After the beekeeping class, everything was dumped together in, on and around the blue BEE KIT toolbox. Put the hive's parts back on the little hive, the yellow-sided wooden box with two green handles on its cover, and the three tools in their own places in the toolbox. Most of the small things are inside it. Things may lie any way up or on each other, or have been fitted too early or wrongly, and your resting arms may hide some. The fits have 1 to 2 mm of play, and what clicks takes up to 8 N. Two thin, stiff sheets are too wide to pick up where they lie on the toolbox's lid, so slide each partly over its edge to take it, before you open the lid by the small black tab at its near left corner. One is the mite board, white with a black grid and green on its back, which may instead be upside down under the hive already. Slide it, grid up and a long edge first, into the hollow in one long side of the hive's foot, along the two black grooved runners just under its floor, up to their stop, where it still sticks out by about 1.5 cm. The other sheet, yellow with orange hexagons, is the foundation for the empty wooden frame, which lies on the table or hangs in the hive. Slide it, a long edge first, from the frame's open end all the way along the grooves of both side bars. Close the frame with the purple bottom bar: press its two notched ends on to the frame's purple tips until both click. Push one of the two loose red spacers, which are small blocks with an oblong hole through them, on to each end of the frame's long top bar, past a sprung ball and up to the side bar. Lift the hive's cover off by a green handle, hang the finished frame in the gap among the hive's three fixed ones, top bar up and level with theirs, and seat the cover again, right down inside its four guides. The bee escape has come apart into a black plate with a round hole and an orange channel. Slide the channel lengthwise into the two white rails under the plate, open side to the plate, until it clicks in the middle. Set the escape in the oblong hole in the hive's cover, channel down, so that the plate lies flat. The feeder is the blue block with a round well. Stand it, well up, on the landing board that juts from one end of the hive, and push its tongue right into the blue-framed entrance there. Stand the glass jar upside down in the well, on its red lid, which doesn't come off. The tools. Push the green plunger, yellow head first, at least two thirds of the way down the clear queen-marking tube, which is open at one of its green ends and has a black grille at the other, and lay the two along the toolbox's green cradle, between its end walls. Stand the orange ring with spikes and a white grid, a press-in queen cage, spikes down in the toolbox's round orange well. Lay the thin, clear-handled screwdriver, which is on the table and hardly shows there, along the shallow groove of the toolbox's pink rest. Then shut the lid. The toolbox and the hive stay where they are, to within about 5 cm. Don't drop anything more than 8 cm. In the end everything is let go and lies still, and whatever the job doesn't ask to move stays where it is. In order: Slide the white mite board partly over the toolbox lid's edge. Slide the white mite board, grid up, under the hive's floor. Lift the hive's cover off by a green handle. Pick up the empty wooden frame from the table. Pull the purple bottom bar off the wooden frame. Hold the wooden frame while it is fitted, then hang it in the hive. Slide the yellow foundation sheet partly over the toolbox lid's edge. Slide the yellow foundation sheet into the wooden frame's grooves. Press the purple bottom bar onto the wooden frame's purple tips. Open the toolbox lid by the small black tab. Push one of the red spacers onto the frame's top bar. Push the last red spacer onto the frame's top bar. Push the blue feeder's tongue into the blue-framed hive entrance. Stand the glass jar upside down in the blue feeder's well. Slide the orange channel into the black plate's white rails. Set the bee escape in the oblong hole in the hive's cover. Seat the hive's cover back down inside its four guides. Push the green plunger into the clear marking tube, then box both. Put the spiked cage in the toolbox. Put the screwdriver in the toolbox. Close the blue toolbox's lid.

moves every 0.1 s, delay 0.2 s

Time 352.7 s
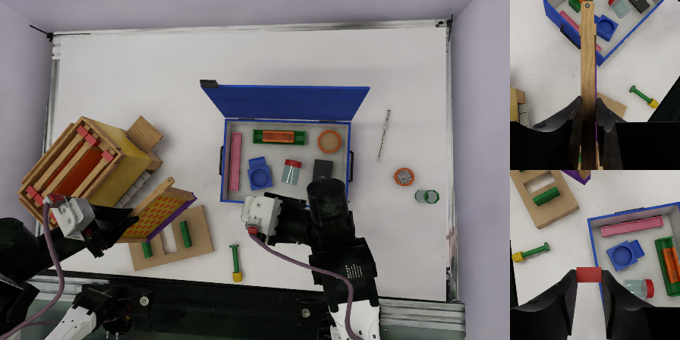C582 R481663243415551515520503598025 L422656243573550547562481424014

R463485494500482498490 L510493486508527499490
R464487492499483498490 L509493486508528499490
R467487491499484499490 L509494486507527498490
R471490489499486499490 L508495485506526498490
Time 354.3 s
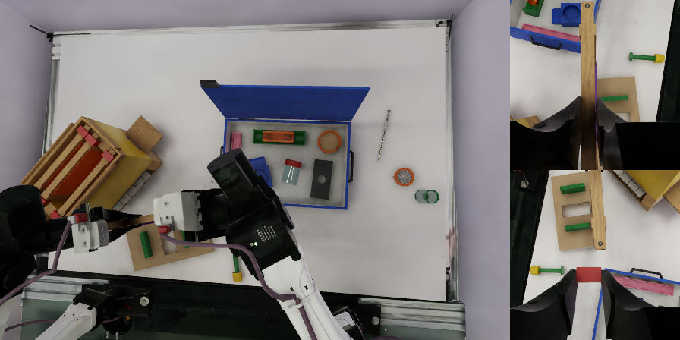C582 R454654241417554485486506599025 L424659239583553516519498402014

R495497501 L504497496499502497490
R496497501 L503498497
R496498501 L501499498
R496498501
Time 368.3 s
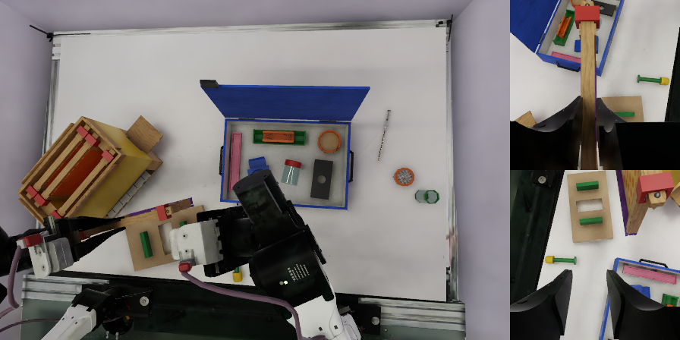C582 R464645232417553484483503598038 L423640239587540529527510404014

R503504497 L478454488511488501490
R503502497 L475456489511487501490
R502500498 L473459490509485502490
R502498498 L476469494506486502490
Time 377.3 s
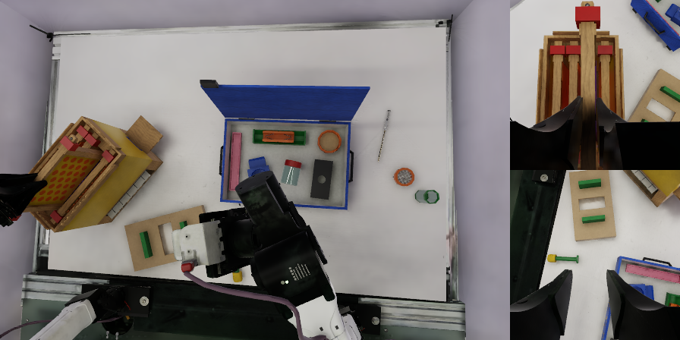C582 R465646231417553483483504598038 L380644260555554564575500434014

L499528504
L499525505
L498522505
L498518505
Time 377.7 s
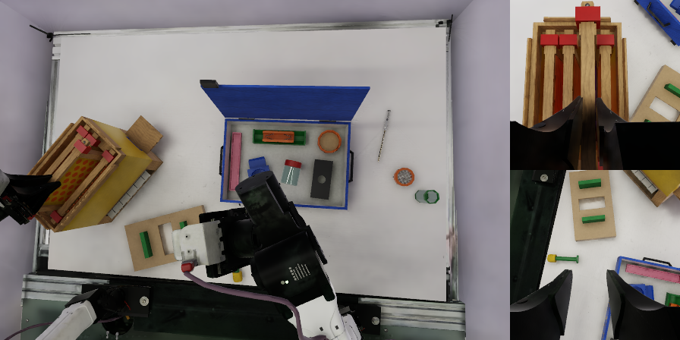C582 R465646231417553483483504598038 L380653260556554563575500434014

L498512504
L499510503
L499509502
L500511501
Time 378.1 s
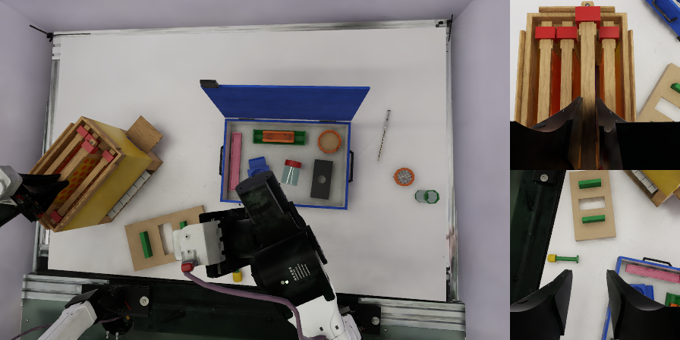C582 R465646231417553483483504598038 L380659261556554563575500434014

L500512500
L500512501
L500511501
L500509501
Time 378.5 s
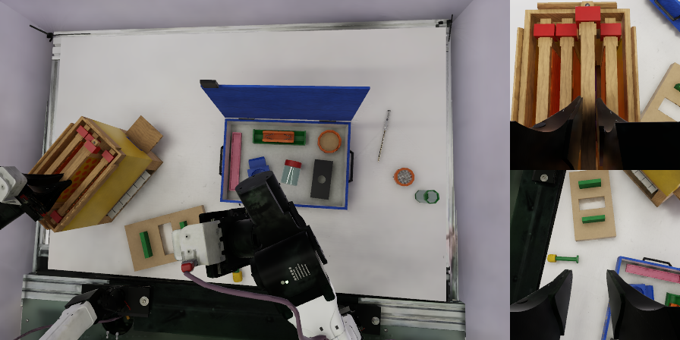C582 R465646231417553483483504598038 L379661261555553564575501434014

L500506500
L500504500
L500503500
L500503499
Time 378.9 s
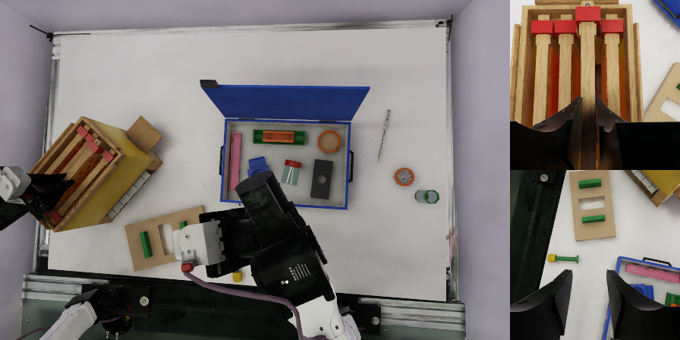C582 R465646231417553483483504598038 L379663261555553564575502434014

L500504499
L500504499
L500503499
hold
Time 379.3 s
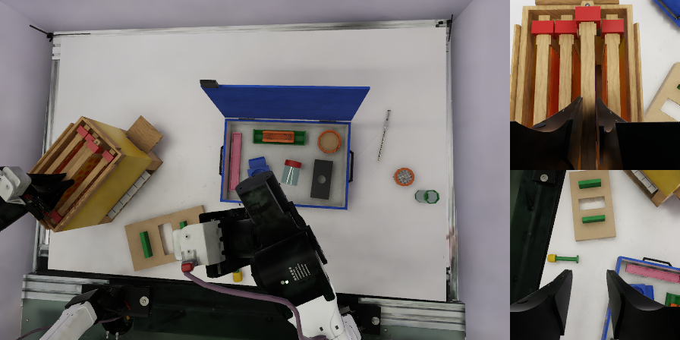C582 R465646231417553483483504598038 L379663261555553564575502434014

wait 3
L500501501
L500503501
L500505501
L500507500
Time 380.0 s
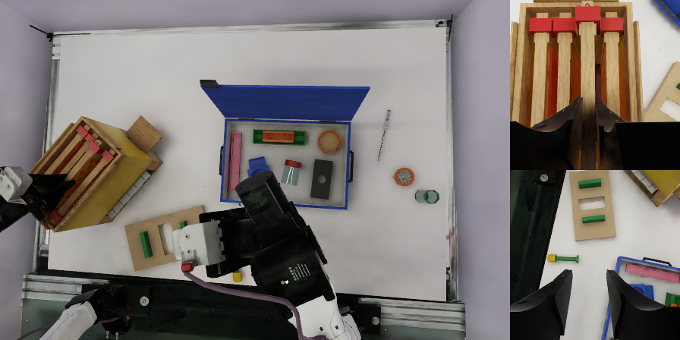C582 R465646231417553483483504598038 L379664261555553564575501434014

L500507500
L500507501
L500507501
L500507501
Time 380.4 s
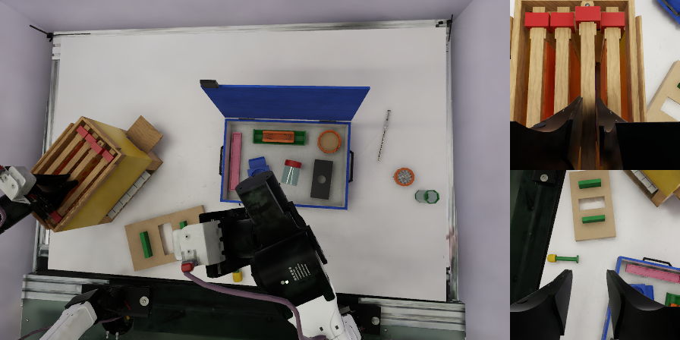C582 R465646231417553483483504598038 L380667261556554564575500434014

L500505501
L500502501
hold
hold
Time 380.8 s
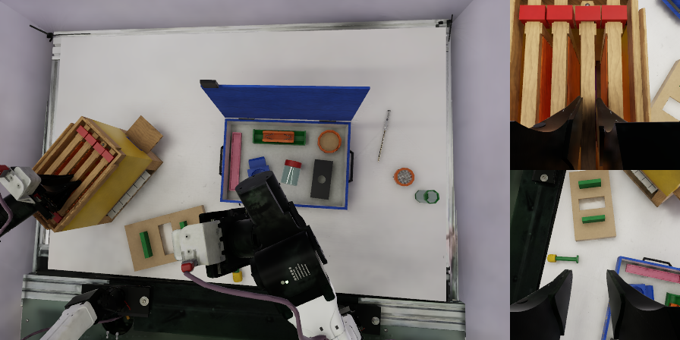C582 R465646231417553483483504598038 L379669261556554564575500434014

hold
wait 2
L500500500500501500514
L500500500499501500505
L500496500
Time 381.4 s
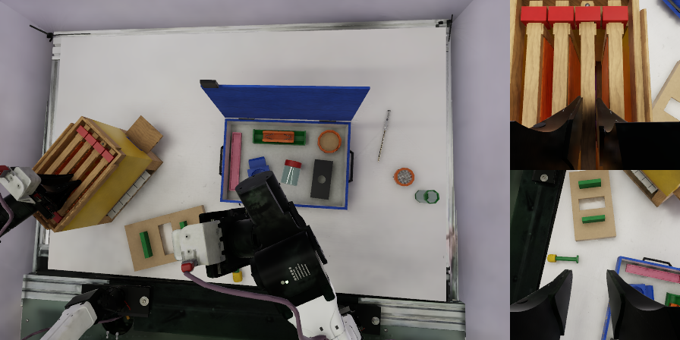C582 R465646231417553483483504598038 L379669261555553564575501434014

L500493500499500500495
L500487500
L500484499
L501478498
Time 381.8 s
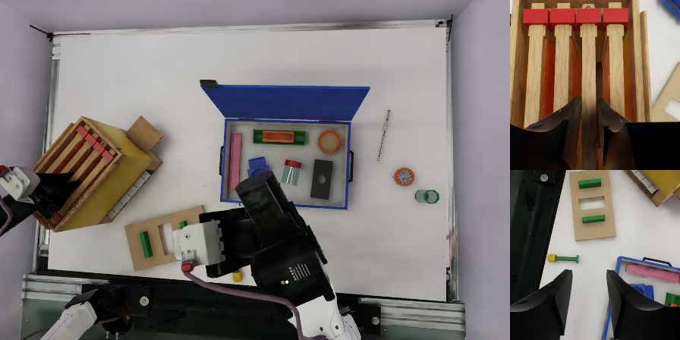C582 R465646231417553483483504598038 L379668261555553565575502434018

L501475497497501499500
L501484496496500499500
L501496496495500498500
L502507495493500498500
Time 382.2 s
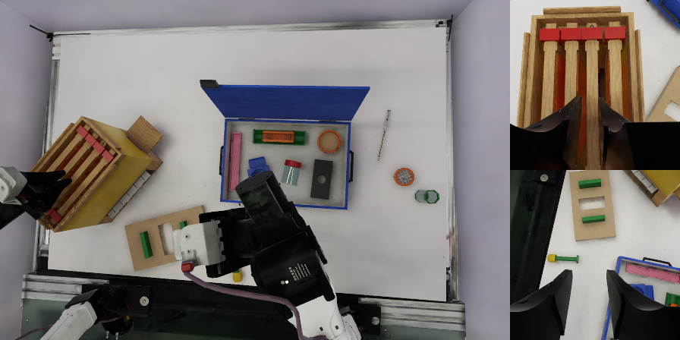C582 R465646231417553483483504598038 L379659262555551567575505434018

L501508496494500498500
L501507497494500498500
L500507498495500499500
L500505499496500499500
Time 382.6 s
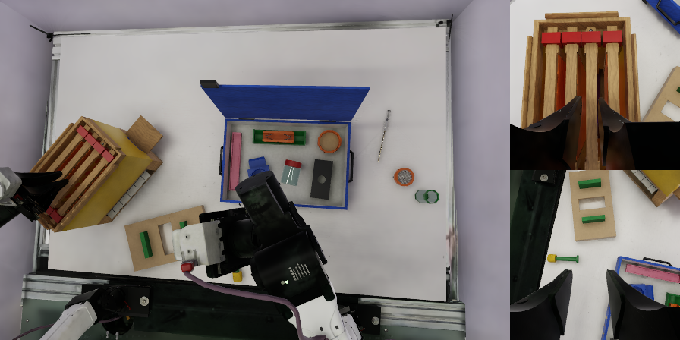C582 R465646231417553483483504598038 L379658261555552566575504434018

L500502500
hold
hold
hold
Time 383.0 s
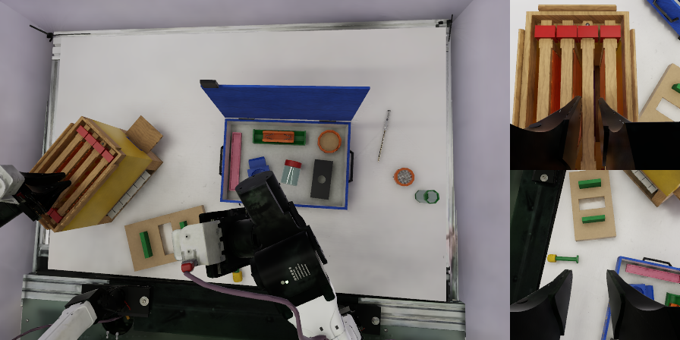C582 R465646231417553483483504598038 L380660261555554564575500434018

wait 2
R503500504500502500500 L502498503500501501500
R506500507500503500500 L504495506
R513500514500506500500 L511490511499504501500
R519500519500509500500 L517488514497505501500
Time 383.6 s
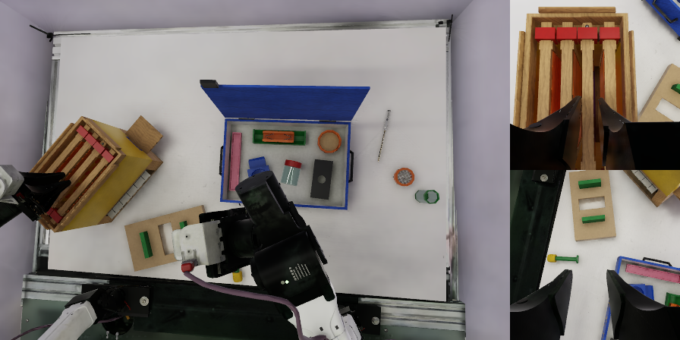C582 R465646231417553483483504598038 L380659261556554564575500434018

R525500524500511500500 L525485518496506501500
R528500526499513500500 L530485518494507502500
R523500521499510500500 L525490513494504501500
R514500512499506500500 L526491512493504501500
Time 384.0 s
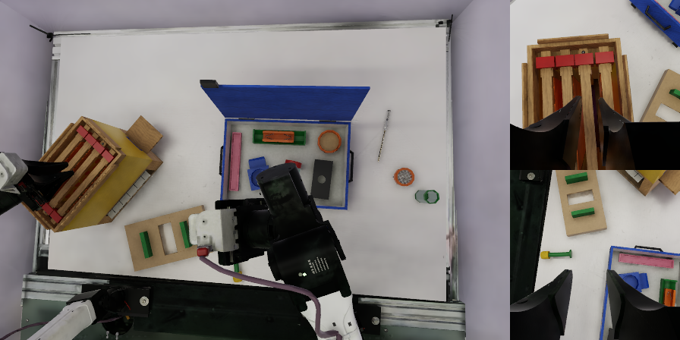C582 R471646238416553492493504600038 L387654267560555559569502428018

R504500504 L528494510492504501500
L534491512492505502500
R499498498 L539492511493506502500
R499498498 L538495508492505503500
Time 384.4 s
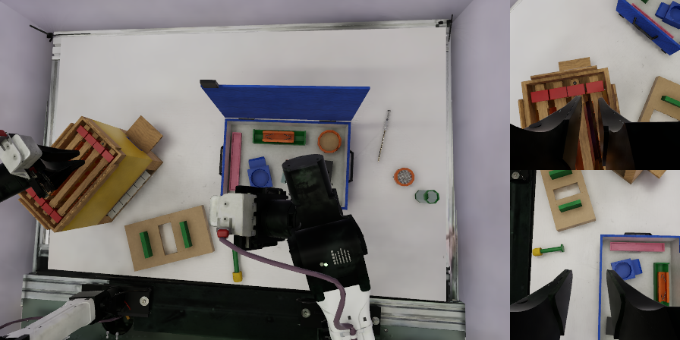C582 R476647242415553498501505600038 L397649272563558552563501422018

R499498498 L538496506492504503500
R500498498 L526499504493502502500
R499498498 L527504503493502502500
R499498498 L529508502493502503500
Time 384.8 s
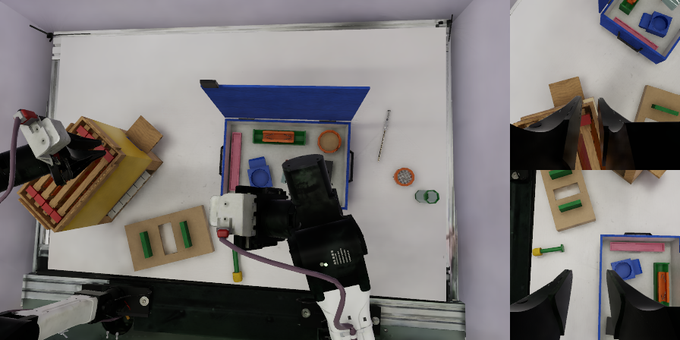C582 R476647242415553498501505600038 L411645276566561543554500416018

R500498498 L536508505494503503500
R500498498 L541514504495505503500
R500499498 L538520504495504503500
L535523505496503503500
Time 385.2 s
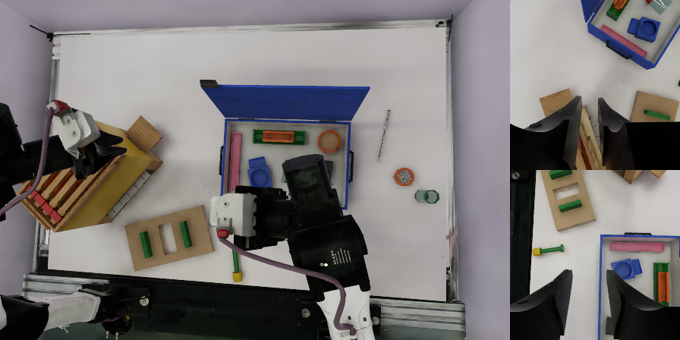C582 R476647242415553498501505600038 L420646276567564538550498413018

L534525507498502503500
L534526508500502502500
L534528509501502502500
L524524509
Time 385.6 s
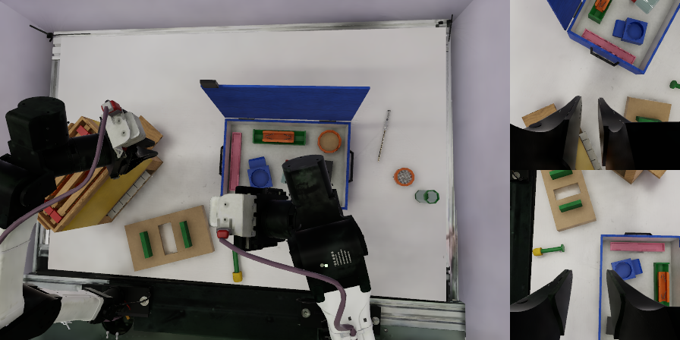C582 R476647242415553498501505600038 L435653275567568528542495410018

L524526509500500502500
L526529507500501502500
L531533504500502502500
L526528503
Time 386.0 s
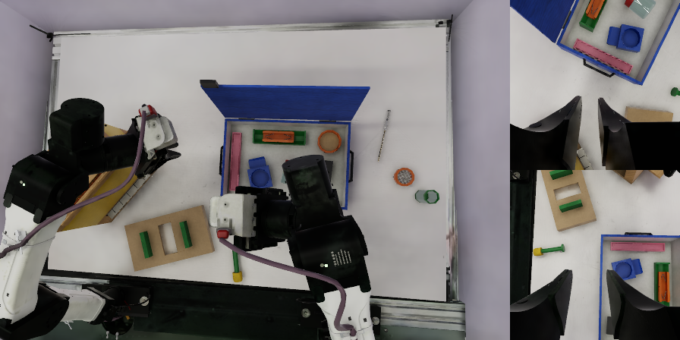C582 R476647242415553498501505600038 L444660275567570525539496408018

L526529502500501501500
L526528501500500501500
L531532499500501501500
L525528500
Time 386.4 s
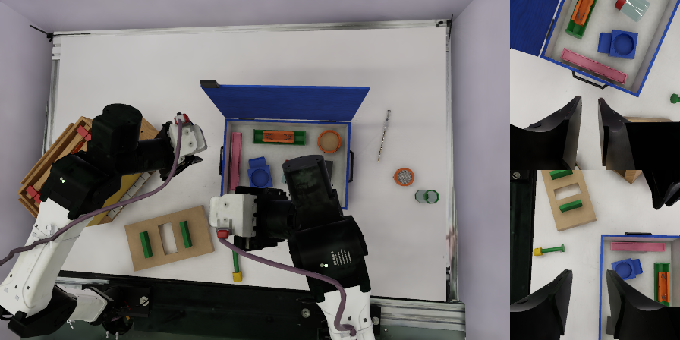C582 R476647242415553498501505600038 L453667273567571521534495406018

L526530497500501501500
L524529497501501501500
L528531495501502501500
L531535492501502502500
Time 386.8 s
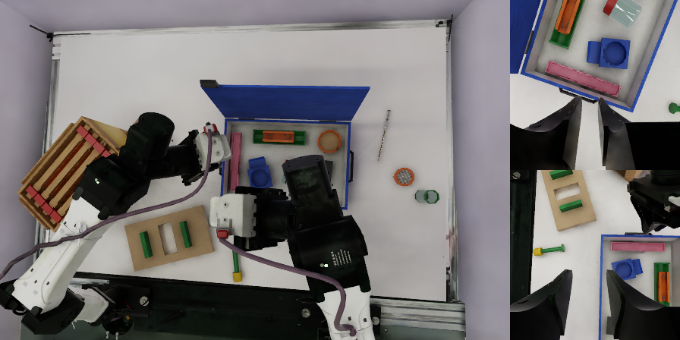C582 R476647242415553498501505600038 L461674270566573517530495405018

L533537489500502502500
L526533491500501502500
L525531491501501501500
L524531491501501501500
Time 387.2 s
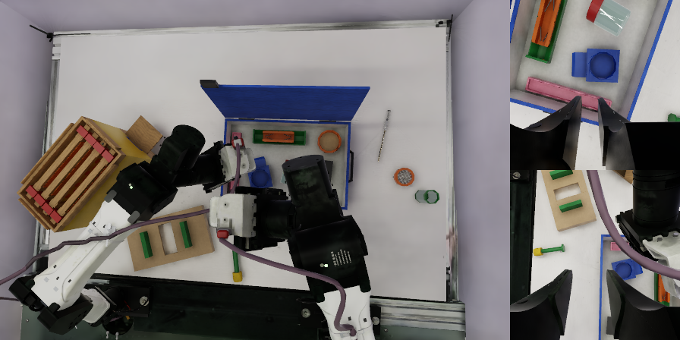C582 R476647242415553498501505600038 L471684265565574513525495403018

L517524494
L516524493
L513523494501499500500
L510519497
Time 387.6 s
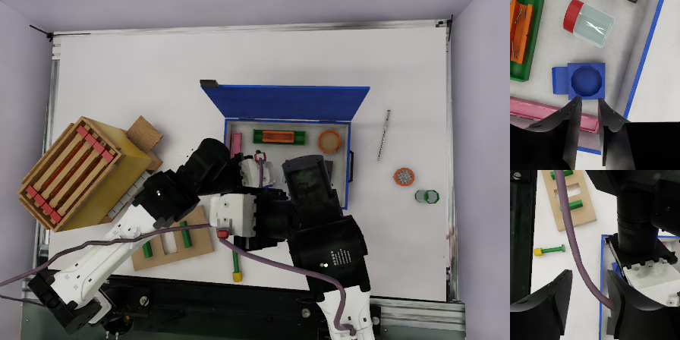C582 R476647242415553498501505600038 L477691261565575511522496402018

L510520497
L508520498501499500500
L505519499
L503519500
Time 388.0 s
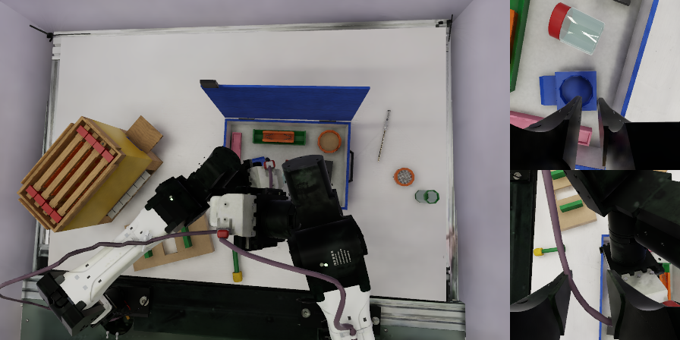C582 R476647242415553498501505600038 L481696258565575510520496402018

L502518501
L501517501
L501517502
L500517502
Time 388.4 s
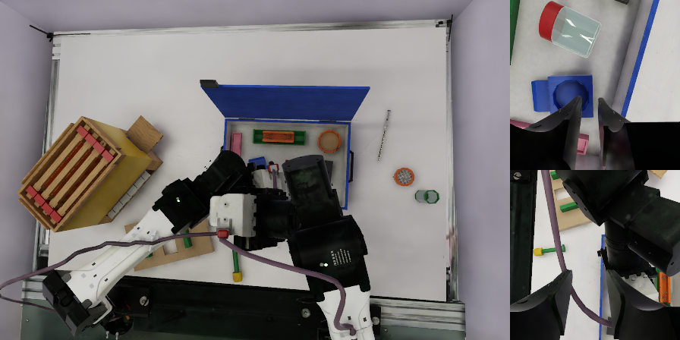C582 R476647242415553498501505600038 L482699257565576510520496402018

L500515502
L499514502
L500513502
L500511501
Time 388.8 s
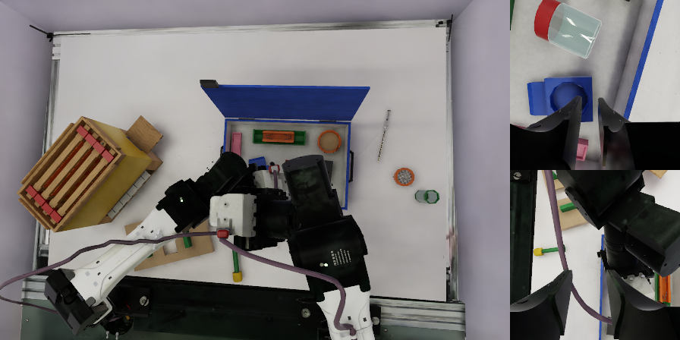C582 R476647242415553498501505600038 L482702257565576510520496402018

L499511501
L499510501
L498509501
L498509501
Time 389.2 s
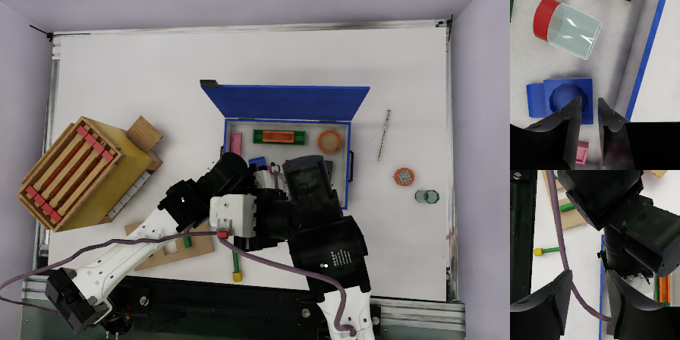C582 R476647242415553498501505600038 L483703257565575511520497402018

L498509501
L498507501
L500504501
L500501502
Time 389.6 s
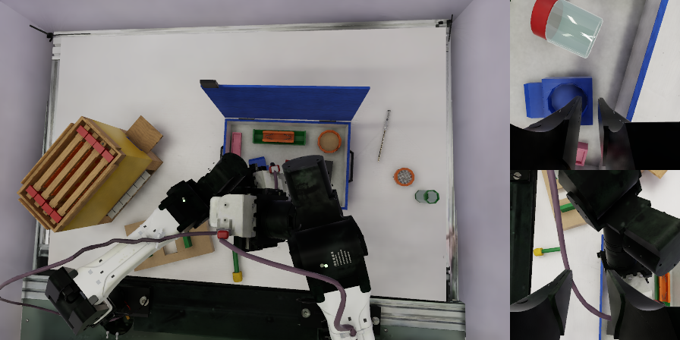C582 R476647242415553498501505600038 L482704257565576511520496402018

hold
hold
hold
hold
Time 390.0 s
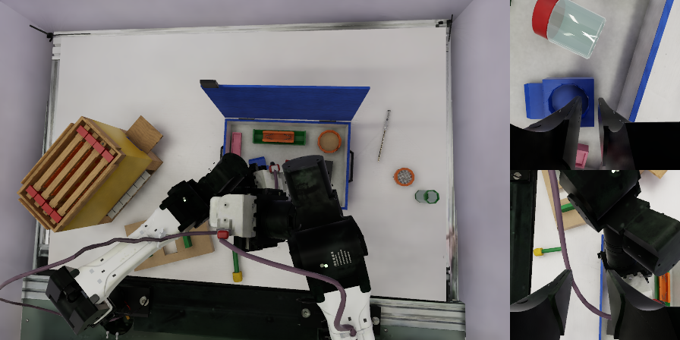C582 R476647242415553498501505600038 L482705257565576512522497402018

L499502499
L499505499
L499508498
L500509499
L501506500
L501506500
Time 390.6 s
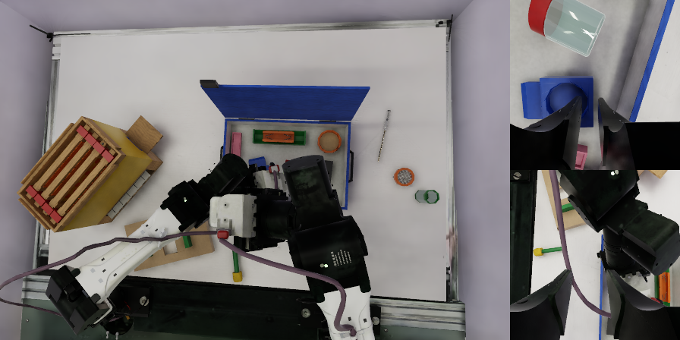C582 R476647242415553498501505600038 L482707257564576511522496402018

L501506500501501500500
L501507500
L502505500
L502503500
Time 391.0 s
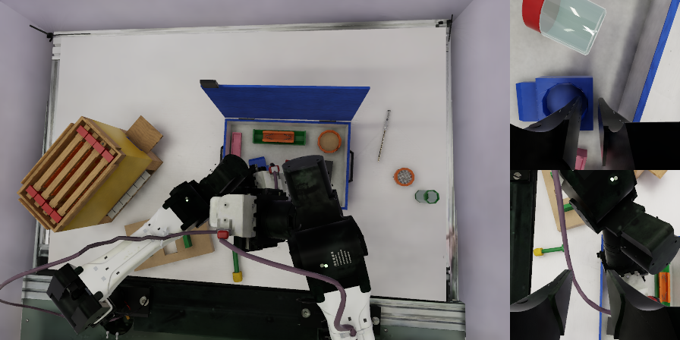C582 R476647242415553498501505600038 L482709256564576511522496402018

hold
hold
hold
L500501499500501500482
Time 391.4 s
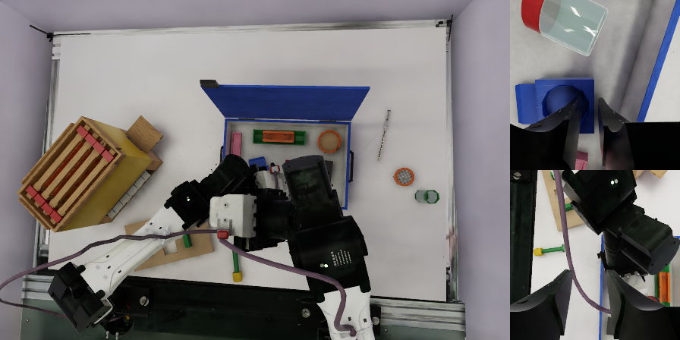C582 R476647242415553498501505600038 L482710257564576512522497402018

L500501499500501500482
L500501499500501500490
L500500499500501500493
L500500499500501500493
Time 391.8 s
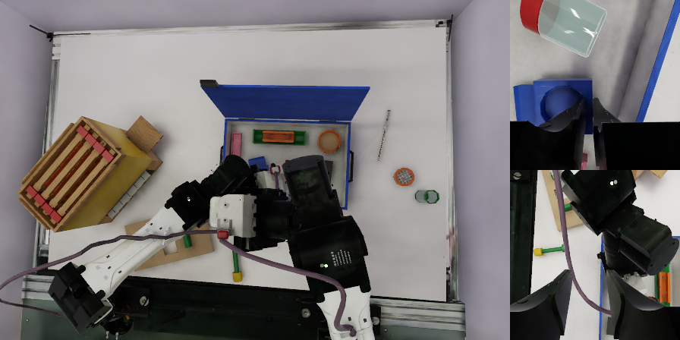C582 R476647242415553498501505600038 L482710257564576512522497402008

L499501499500501500493
L499496500
L499491499
L499480499
L499470499
L499456499
L501442501
L502447502502500497493
L501458500502500497493
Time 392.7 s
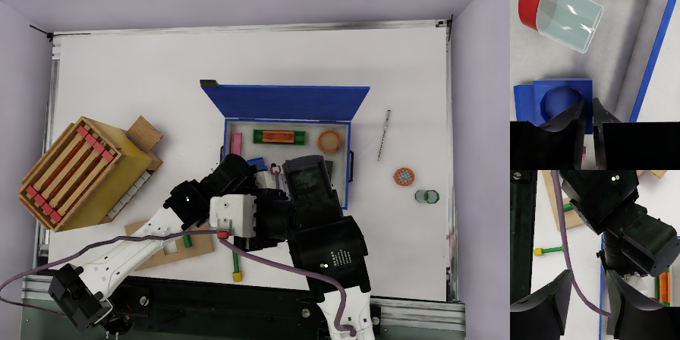C582 R476647242415553498501505600038 L482707256562578510521496402008

L498470498
L498473498
L501471500502500496493
L502470502503500496493
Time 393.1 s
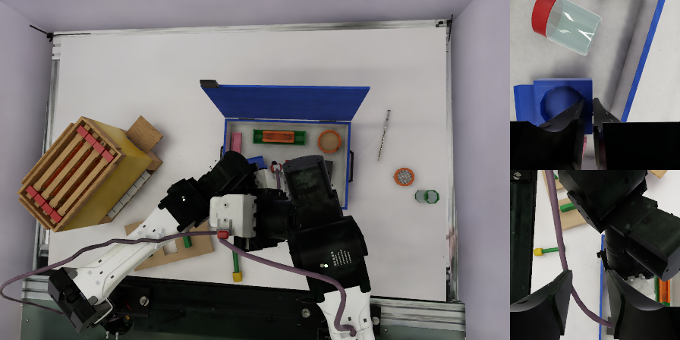C582 R476647242415553498501505600038 L482702256562578509521495402008

L502471502503500496493
L503474503503500496493
L502484502502500497493
L501496501
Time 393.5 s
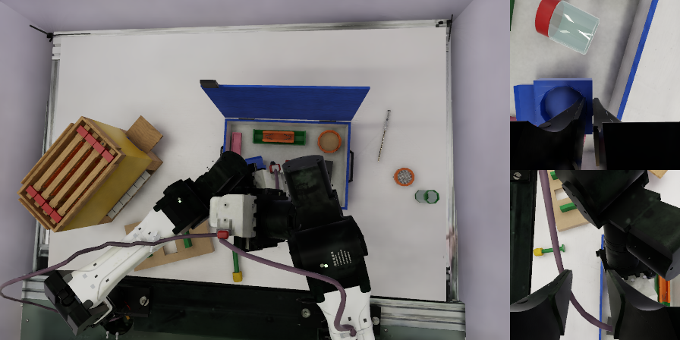C582 R476647242415553498501505600038 L482698256563577510521496402008

L500506499
L500509499
L500508499
L500508500
